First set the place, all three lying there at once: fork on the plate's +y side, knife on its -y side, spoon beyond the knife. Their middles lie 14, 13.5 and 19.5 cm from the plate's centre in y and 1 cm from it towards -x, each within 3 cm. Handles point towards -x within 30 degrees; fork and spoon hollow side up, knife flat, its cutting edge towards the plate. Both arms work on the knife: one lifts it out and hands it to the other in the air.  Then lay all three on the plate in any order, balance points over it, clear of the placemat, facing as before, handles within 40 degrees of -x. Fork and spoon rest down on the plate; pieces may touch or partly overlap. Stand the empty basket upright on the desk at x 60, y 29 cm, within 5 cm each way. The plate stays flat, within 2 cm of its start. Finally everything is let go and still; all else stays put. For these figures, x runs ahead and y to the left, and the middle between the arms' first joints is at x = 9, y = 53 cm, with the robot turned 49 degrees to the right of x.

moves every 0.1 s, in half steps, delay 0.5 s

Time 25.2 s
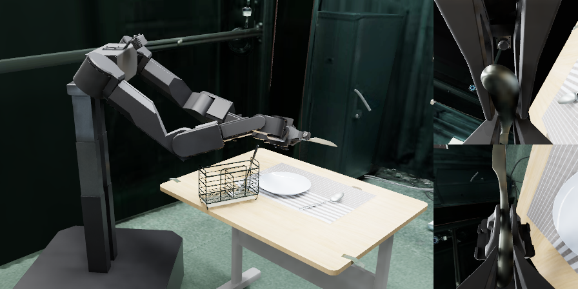C520 R572649689537545581477589462017e479639638 L584650685555482418479592466012e495635764

R502500496
R502500496
R502500496
R500502496
R502500496
R502500496
R502500496 L498502502500500500518
R500502496 L498502502500500500518
L486502522500500500517
R499498508 L474508543
R500512500485492491490 L460512585501506506500
R502532480470486485490 L455518613501508512500
R503554451452480479490 L455502633500514518500
R508568421439480476490 L451494630498522524500
R507572413435478475490 L453482632500522524500
R506574419437474474490 L456480635503520526500
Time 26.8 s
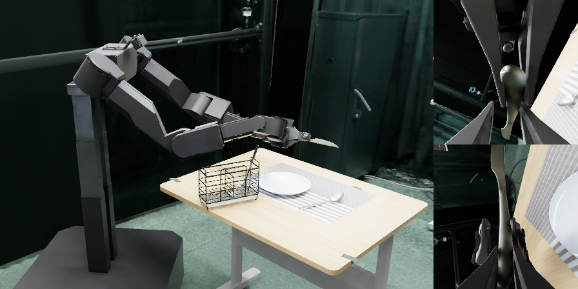C520 R573649687538546580480589458017e479638635 L579650690552483416476591467030e492636773

R502574423437470474490 L450484636505518530504
R502576417437470476490 L450484636505516530504
R499574414439468476490 L448480634505514530505
R499572412441466478490 L449484632507510531500
R496570424452472485490 L447478632509508531500
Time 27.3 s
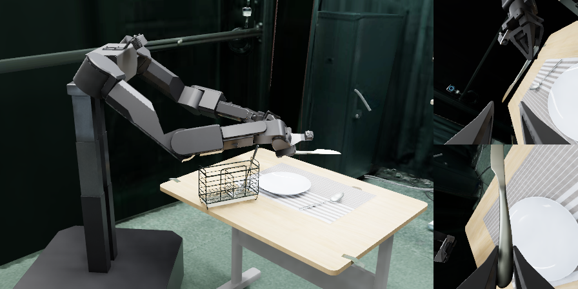C520 R574665673539572558513558420017e479633627 L566650720538494408450583474030e482632802

R497568434463478488490 L449472630507506531500
R498562460477486494490 L445474628509504531500e448442562
R497554474488494501490 L443478627509500533500
R501534490494498501490 L444474616507498531500
R503516508 L445476612507496531500
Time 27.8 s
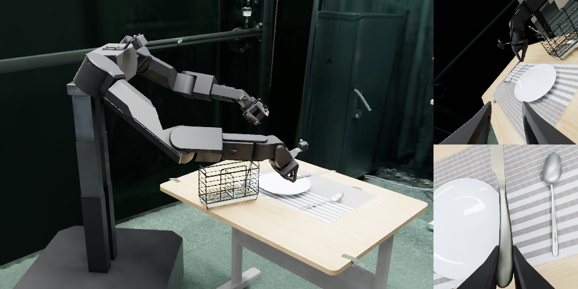C520 R574683654545584530547506412016e479628621 L551648752524508403424563486036e471620823

R504506520 L462476584504496522500
R504502524 L476486561503496514500
R504498518 L489496533503496508500
R503496514 L500500522502496502500
R503496514 L504498516
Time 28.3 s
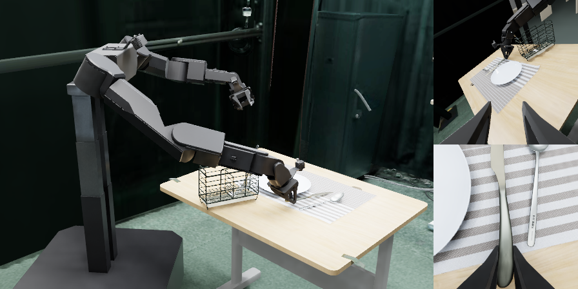C520 R573695644546586523552495414016e480625621 L535643780515520403407537493036e461607836

R503496514 L503500514
R503496514 L503500514
R503498512 L503500514
R503496506 L503500512
L503498508
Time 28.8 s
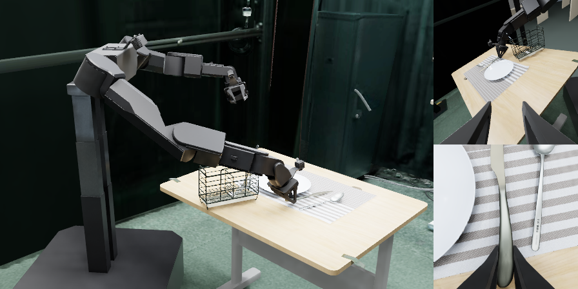C520 R573695646546585524553496415016e481625622 L532641785514520403405532493036e457602839

L500498504
hold
hold
hold
hold
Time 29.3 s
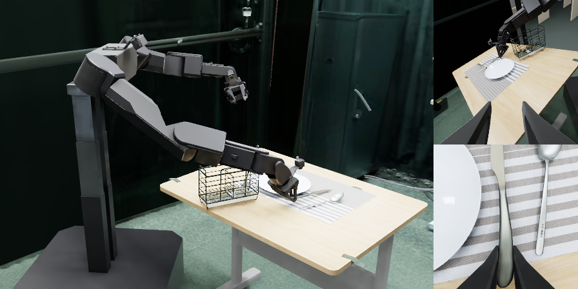C520 R574695648546585524554495416016e481625622 L532641787515521403405531492036e457602839

R500500498500500500517
R500498498500500500517
R498478496500502500515
R493462495
R482430500509498489500
R471416487510500485500
R444416482514500478500
R435408493517502472500
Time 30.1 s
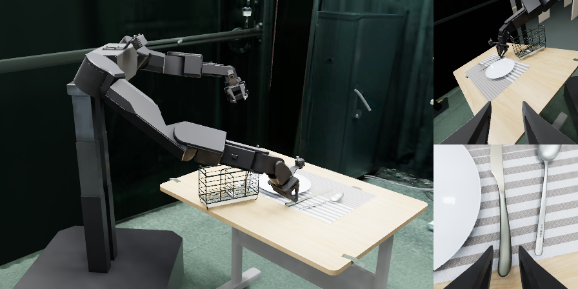C520 R573694647545587522553494415031e479626620 L532641787515521403405532492036e457602839

R416406509519500470500
R411406515519500468500
R404416528517498468500
R399424539515500470500e401550472
R400442561515500474500e411558495
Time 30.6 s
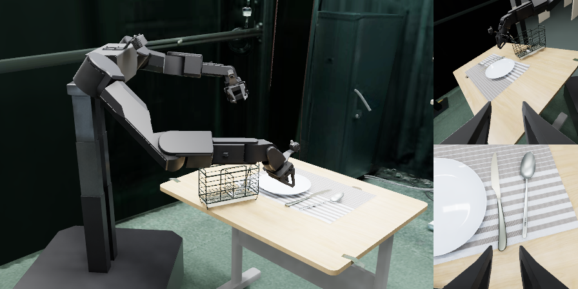C520 R567674644557577528549495413031e466630606 L532641787515521403405532492036e457602839

R404454578517500474500
R426476582516498478500
R448490578514498484500
R478502563511498491500
R493510545506496497500
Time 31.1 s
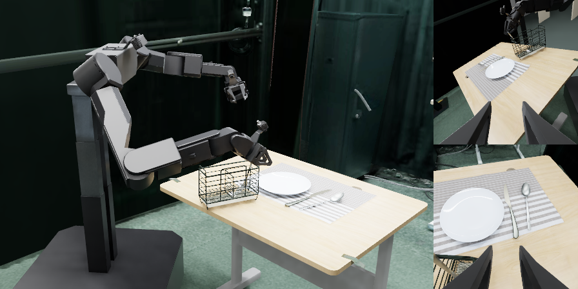C520 R546656649575557534543496410031e445640596 L532641787515521403405532492036e457602839

R500510518
R497510510
R497508506
R495508509
R495508507
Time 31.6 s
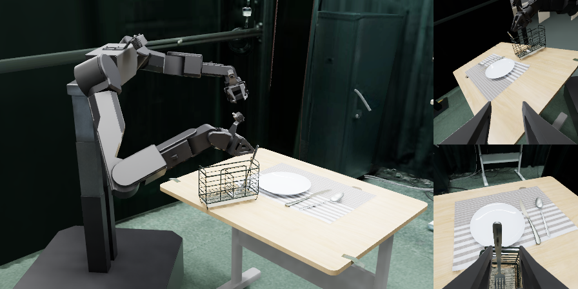C520 R537652663582544538543498410031e436650600 L532641787515521403405532492036e457602839

R495508509
R499506506
R498504504
hold
hold
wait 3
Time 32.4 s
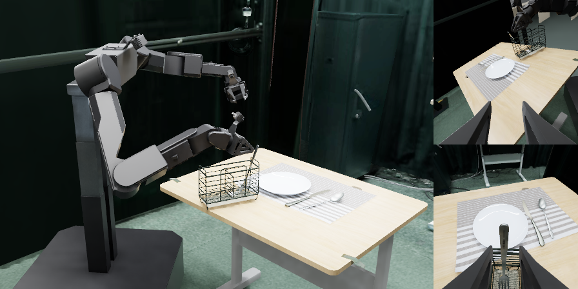C520 R537653664581544538543499410031e437651601 L532641787515521403405532492036e457602839

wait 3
R509504507502500500500
R517508512502498500500
R526512517
R531514513502498500500
R529502505
R522502500
R512500499500500500469
R510494501500500500469
R508492501500500498483
R508490501500500498491
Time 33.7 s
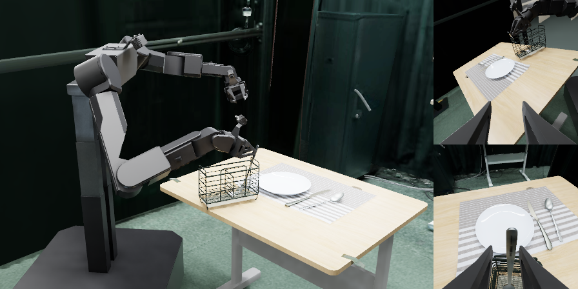C520 R540657667580544541545501411031e439652603 L532641787515521403405532492036e457602839

R506492501500500500491
R506490501500500498491
R504468504
R501448506
R503404508
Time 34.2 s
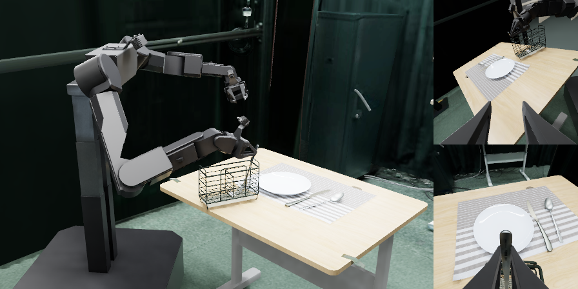C520 R541657667580544541545501411010e440651604 L532641787515521403405532492036e457602839

R503370512501498494491
R509346509501498490491
R511344507501498488491e559466510
R507374513488492477491e547468505
R504406520479488468491
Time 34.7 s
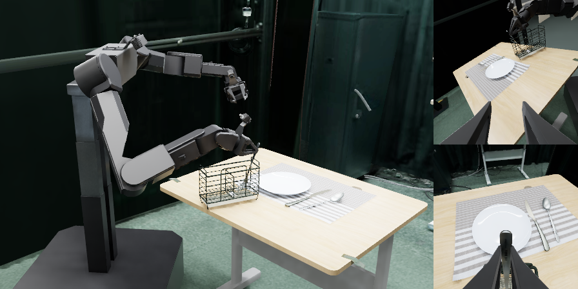C520 R542649668579548539544500410010e446648604 L532641787515521403405532492036e457602839

R495466529460478460491
R490504541447470451491
R484544542441464456491
R484556542441462458491
R486566542444458462491
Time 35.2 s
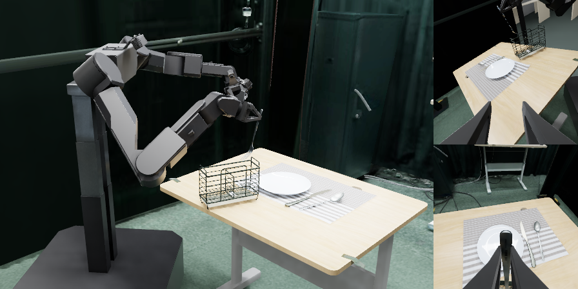C520 R544621671583540540548488413010e455642604 L532641787515521403405532492036e457602839

R486580540447456469491
R489590531445454476491
R491594529447452477491
R494594523448452479491e532464503
R492602521448452485491
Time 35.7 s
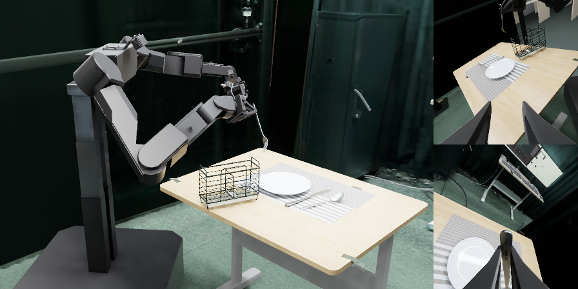C520 R540627688579523556554430453010e458635600 L532641787515521403405532492036e457602839

R493598525451448489491
R489594533449444489491
R488588535449442489491
R481586532449442493491
R482584520445442494491
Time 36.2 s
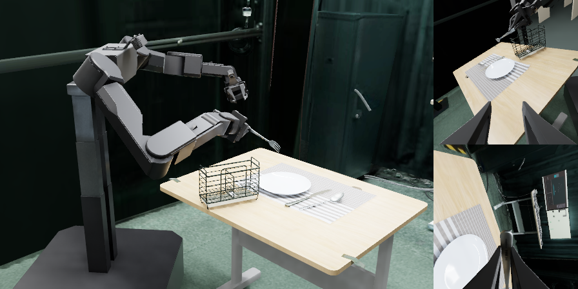C520 R535650698554538575541410516010e465626601 L532641787515521403405532492036e457602839

R481580514443440494491
R482572502441440494491
R481568494439442494491
R488564485447452495491
R492562485455460495491
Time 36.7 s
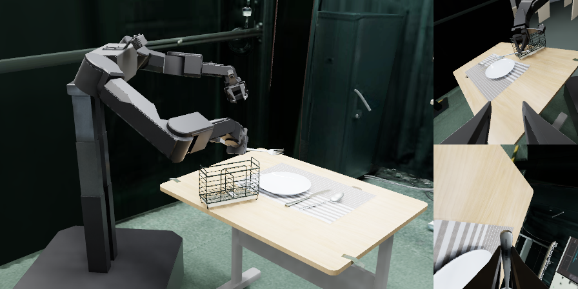C520 R529674706513573567504432573010e482613615 L532641787515521403405532492036e457602839

R498560482472478497491
R501552486486492497491
R505536489494500499491
R497530492
R494520501
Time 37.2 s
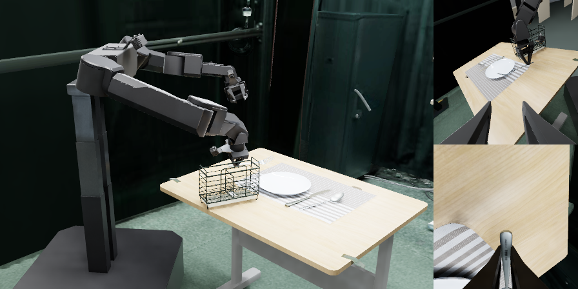C520 R524689706495595532465468588010e492604632 L532641787515521403405532492036e457602839

R496510500
R496506500
R496506500
R496506500
R496506498
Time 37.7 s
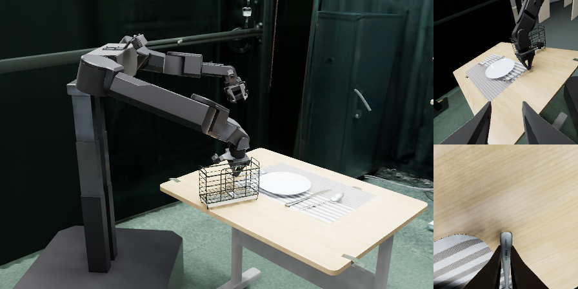C520 R525696704494597525462474589010e494604638 L532641787515521403405532492036e457602839

R496506500
R498504500
R498504500
R498504500
R498504500
R498502498
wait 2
R498500500500500500517
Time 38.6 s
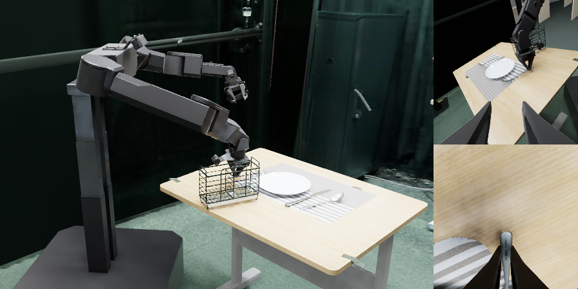C520 R525696704495597526462474589010e494605639 L532641787515521403405532492036e457602839

R500498500500500500517
R498478500502502502515
R502454500506504499500
R496434504522516502500
R499414506536526502500
R493420493551542507500
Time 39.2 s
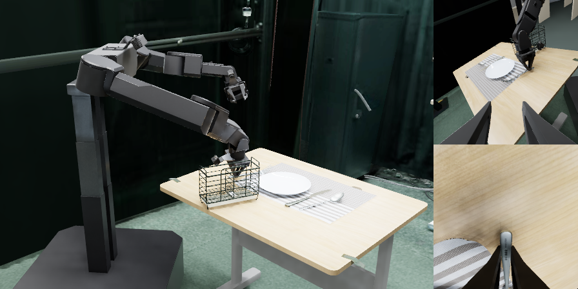C520 R524697704494597526462474589024e494605637 L532641787515521403405532492036e457602839

R485430493561552510500
R468440483562556516509
R465440473560558518509
R472428461558562514517
R473428451554564517513
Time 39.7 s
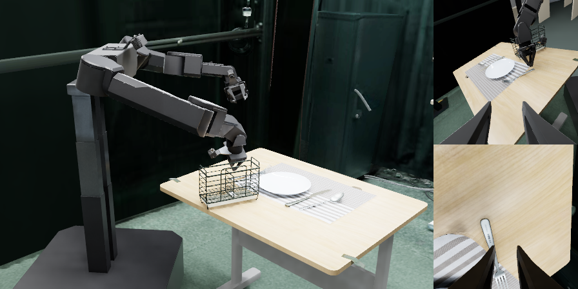C520 R523684707498588547479454586026e488607626 L532641787515521403405532492036e457602839

R468434443548562521521
R470436439544562522514
R475436434541564524521
R477442430539564528514
R484450425535564531520
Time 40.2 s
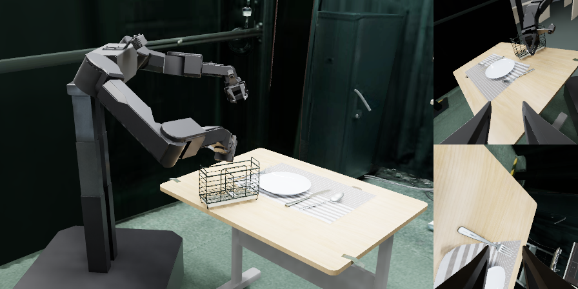C520 R517671701524555580531418547045e467621601 L532641787515521403405532492036e457602839

R490458425532564535513
R496466420528562537518
R498470420528560537512
R500480418524560542513e448508487
R500488418523558546507e457510494
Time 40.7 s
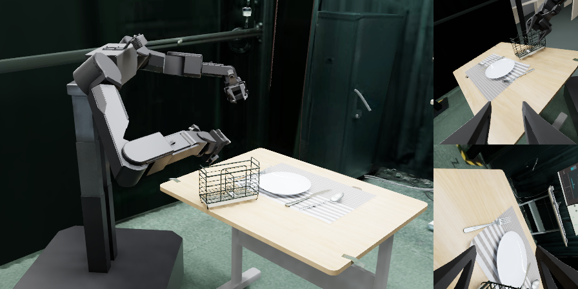C520 R512660685559539571565426486076e443630587 L532641787515521403405532492036e457602839

R498490424525556546505
R495492430525554546500
R496498446522544540500
R500502460518534534500
R508504479512522521500
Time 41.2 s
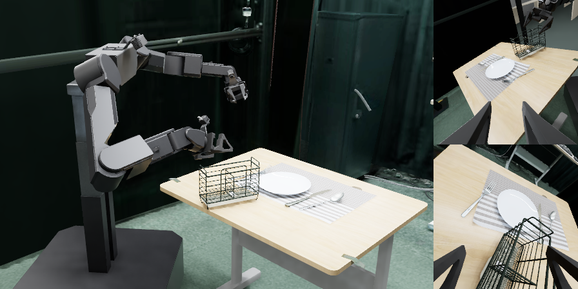C520 R512658664572555541565465433098e430632583 L532641787515521403405532492036e457602839

R516502496507510507500
R512500501504504502500
R510496497
R506492497
R508490497
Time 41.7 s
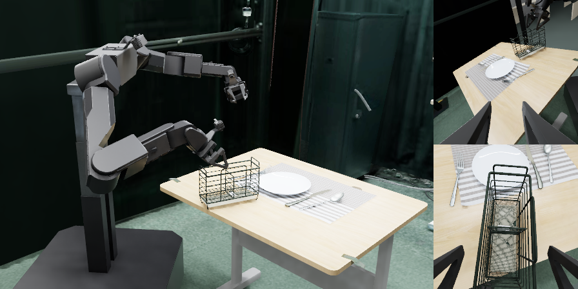C520 R509661651561575527543498410099e426634583 L532641787515521403405532492036e457602839

R508492497
R508490497
R506494497
R504494500
R504494500
R502496500
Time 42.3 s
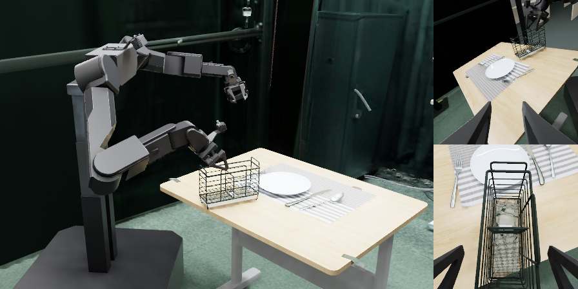C520 R510662652560575527541500409099e427635584 L532641787515521403405532492036e457602839

hold
hold
hold
R507508505
R511518509
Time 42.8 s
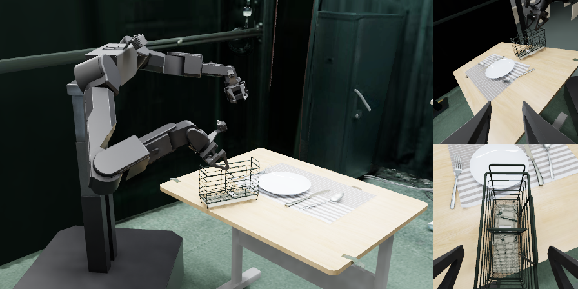C520 R511661651561575527541500409099e427635584 L532641787515521403405532492036e457602839

R522532514
R526542513
R528546513
R525544509
R519532506
R513524505
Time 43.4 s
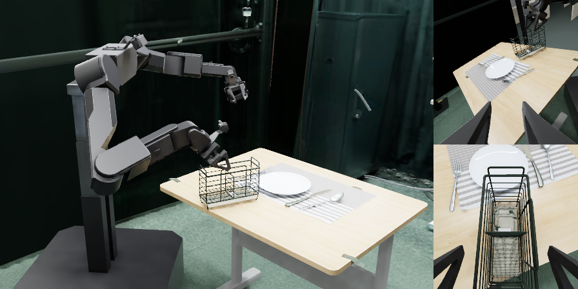C520 R513663652561574527540500408099e428637586 L532641787515521403405532492036e457602839

R504514504498498498460
R500508502498498498460
R496506502496498500460
R494508503496500502460
R496506502498500500460
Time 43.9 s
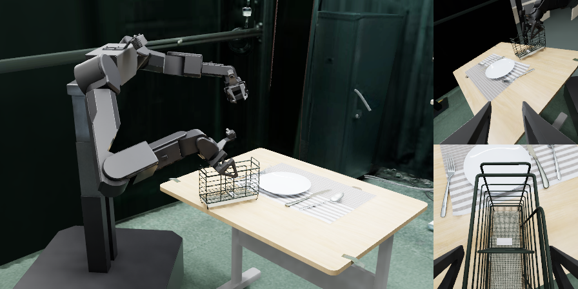C520 R519670655561574528540501408099e432641589 L532641787515521403405532492036e457602839

R496506502498498500460
R496488502
R496470500
R499442508
R506416516502496498490
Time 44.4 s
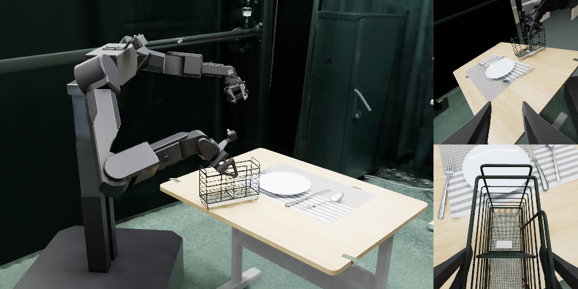C520 R520670655562574527540500408079e433641590 L532641787515521403405532492036e457602839

R519412552503488492490
R532422577503486490490e564510540
R536454615505480493490e579526566
R536476631506476495490
R539486627502476498490
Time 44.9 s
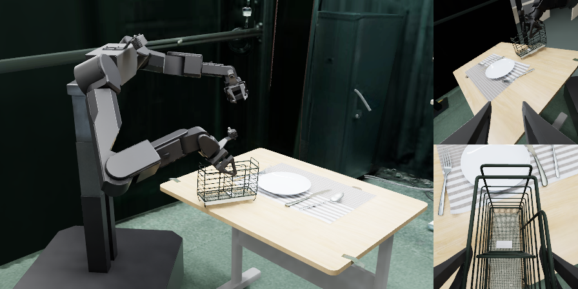C520 R518666655557578525541500409079e437641592 L532641787515521403405532492036e457602839

R544490618502478498490
R546488618502480496490
R545488620502480498490
R543488622502478498490
R545486624502478498490
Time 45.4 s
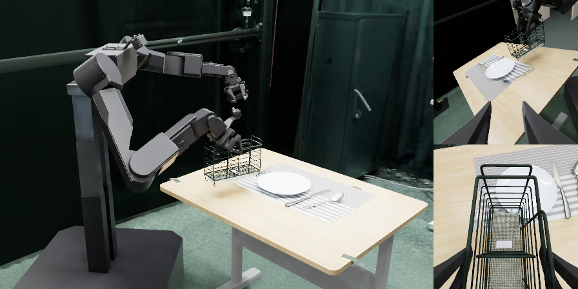C520 R525658681553576537557500418079e453643604 L532641787515521403405532492036e457602839

R543490622502478500490
R545490622502480500490
R545490620502480500490
R542492618502480500490
R539504601500484500490e540468592
